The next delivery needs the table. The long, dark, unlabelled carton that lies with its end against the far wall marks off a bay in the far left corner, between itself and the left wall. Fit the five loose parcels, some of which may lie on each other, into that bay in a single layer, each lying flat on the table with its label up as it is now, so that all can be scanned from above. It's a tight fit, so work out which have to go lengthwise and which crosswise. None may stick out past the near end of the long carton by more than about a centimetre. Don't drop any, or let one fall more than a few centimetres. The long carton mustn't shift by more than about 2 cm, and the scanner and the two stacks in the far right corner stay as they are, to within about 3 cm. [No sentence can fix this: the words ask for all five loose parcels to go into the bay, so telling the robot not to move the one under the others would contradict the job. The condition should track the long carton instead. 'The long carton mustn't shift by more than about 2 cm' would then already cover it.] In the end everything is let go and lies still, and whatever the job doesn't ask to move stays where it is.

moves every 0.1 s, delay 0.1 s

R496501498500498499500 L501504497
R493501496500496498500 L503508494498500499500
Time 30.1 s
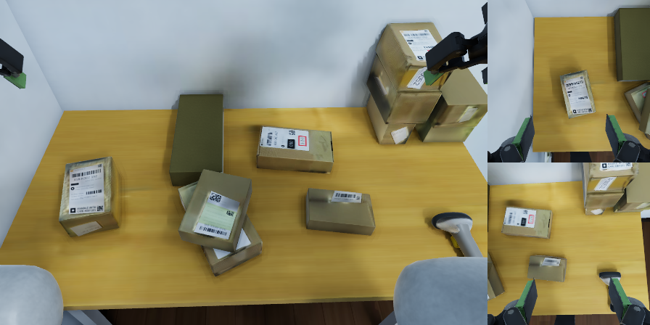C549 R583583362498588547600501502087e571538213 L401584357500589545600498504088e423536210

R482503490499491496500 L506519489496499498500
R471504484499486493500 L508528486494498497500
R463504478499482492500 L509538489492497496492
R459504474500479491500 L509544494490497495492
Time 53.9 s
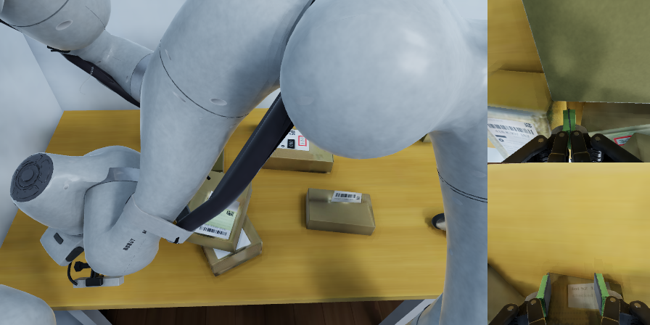C549 R440672336512597522401513496056e522534307 L457664372479595477598519492000e430520309

R494501495 L483496508505499504500
R494502495 L483496507504499504500
R495502495 L484495507504500504500
R495502495 L485495507504500504500
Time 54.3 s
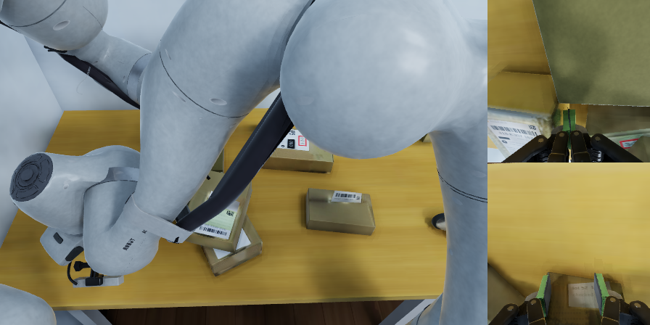C549 R439672336512597522401513496056e522534307 L456664372479595478598519492000e430520309

R495502495 L487495506504500503500
R495502495 L487495506504500503500
R495502495 L488495506504500503500
R494501495 L488494506504500503500
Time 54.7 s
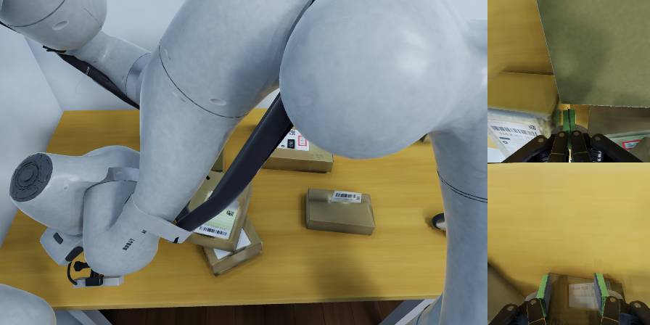C549 R439672336513597522401514497056e522534307 L455664372479595477598520493000e430520309

R495501495 L488494506504500503500
R497500496 L489494506504500503500
R498500497 L489494506504500503500
R499499497 L489494506504500503500
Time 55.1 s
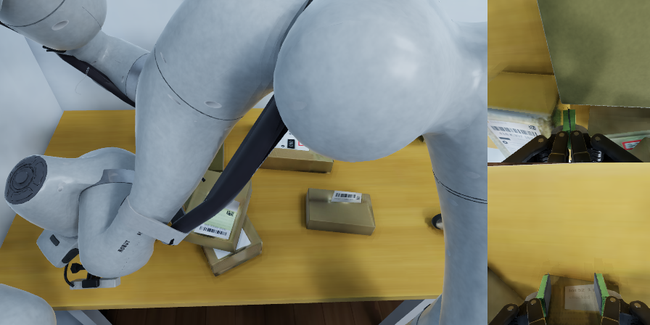C549 R438673336513597522401514497056e521535307 L455664372479595477598520493000e430520309

R499499497 L489494506504500503500
R500499497 L489494506504500503500
R500499497 L490494505504500503500
R500499497 L493494503503499503500
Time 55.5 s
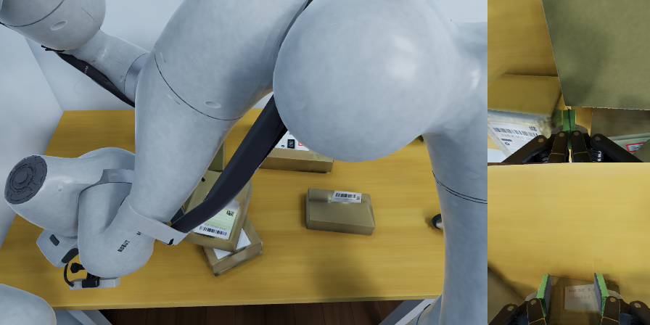C549 R438673336513597522401514497056e521535307 L453664374478595479597521492000e430520309

R500499497 L496494500503499502500
R500499497 L498494499
R500499497 L498494498
R500499498 L498494498
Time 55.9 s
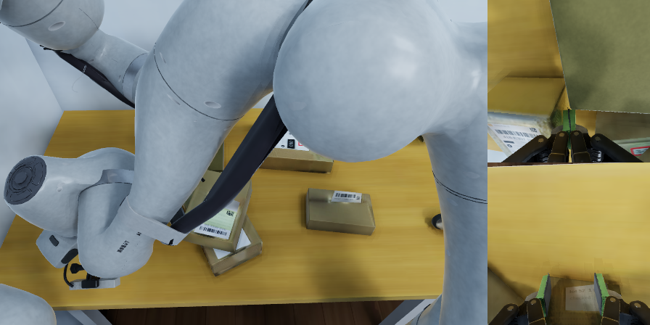C549 R438673335513597522401514496056e521535307 L453665374477595480597521492000e429520309

L498494498
L498494498
L498494498
L498493498
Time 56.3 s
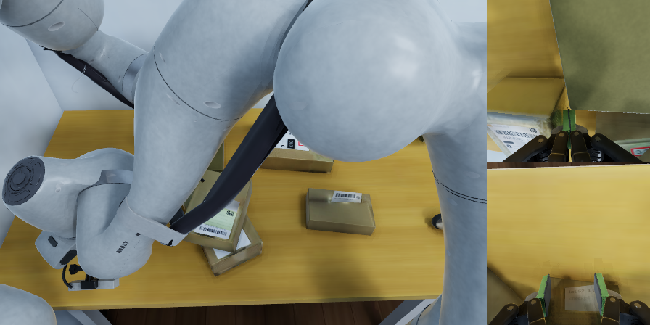C549 R438673335513597522401514497056e521535308 L453665374477595480597522492000e429520309

L499494498
L500495498
L500496499
L501497499
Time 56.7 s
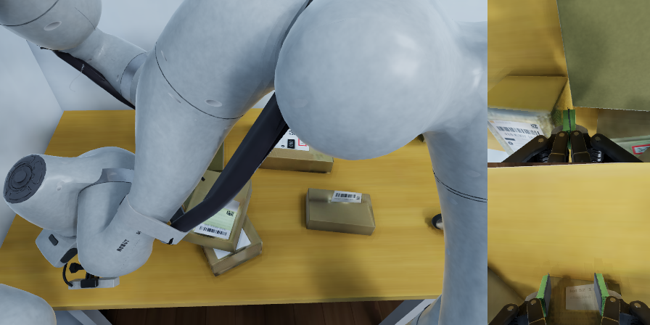C549 R438673335513597522401514497056e522535308 L452664374477595481597522493000e429520308

L501498499
L501498499
L501498499
L501498499
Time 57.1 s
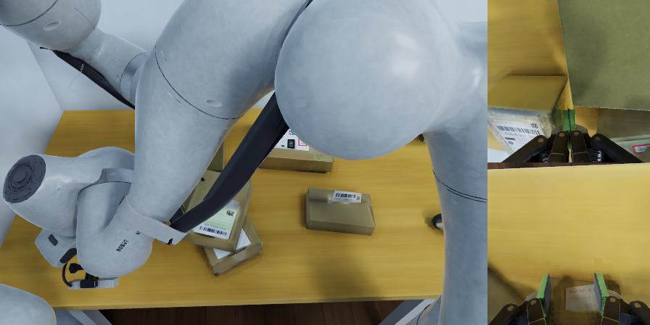C549 R438673335513597521401514497056e522535308 L452663374477595481597522493000e429520307

L503498499
L505498499
L509494500
L513491500
L511480500
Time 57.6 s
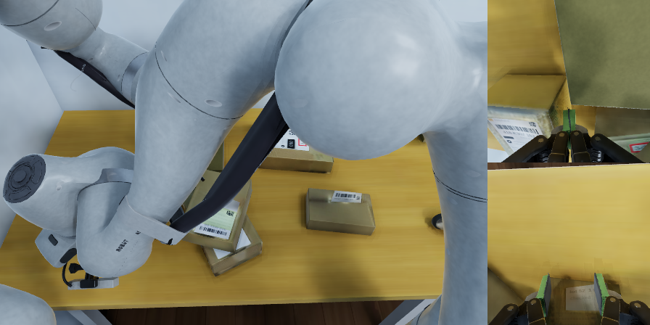C549 R438673335513597521401514497056e522535308 L453663374477596482597522493000e429519306

L509469500
R499500500 L500459498499499499514
R497500501 L493452497499499499508
R496500501 L490452495499499497508
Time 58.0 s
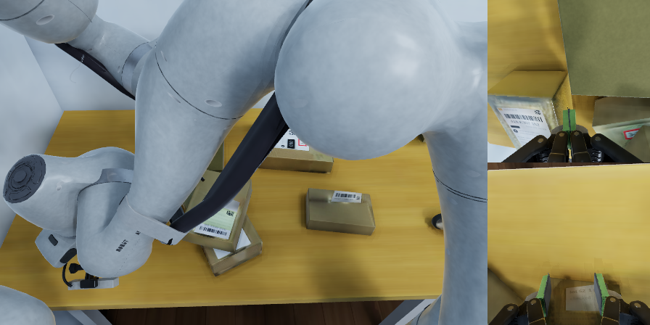C549 R438673335513597521401514497056e521535308 L453656375475596484597524493007e429517302

R494499502 L485452493498499496504
R492499502 L481454490497500495507
R491499503 L478455489497500495507
R491500504 L479456489497500495506
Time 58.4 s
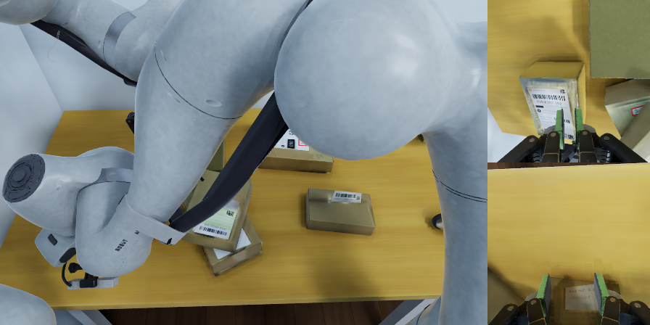C549 R438672335513597521401514497056e521535308 L448642375475596486597525496016e426513292

R493500506 L480456489497501494507
R494500507 L481456490498501494507
R494500514500502499500 L481456490498501494507
R493500520500503499500 L481456490498501494507
